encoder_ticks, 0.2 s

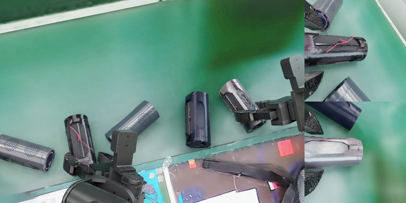R joints -19 -26 4 -56 -14 40 39, 477 -344 27, 45 41 -79, 21 -91 -36, 70. L joints -30 9 -69 -60 52 26 65, 471 106 34, 68 36 -64, -5 -84 -53, 80. Camera 156 15 976, 40 -12 -91, -28 -96 0
1836,1752,2092,1414,1885,2501,2496,70,1709,2150,1262,1363,2641,2347,2793,80

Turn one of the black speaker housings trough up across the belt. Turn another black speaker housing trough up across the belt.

1842,1752,2092,1404,1885,2505,2490,81,1720,2166,1266,1316,2653,2355,2818,81
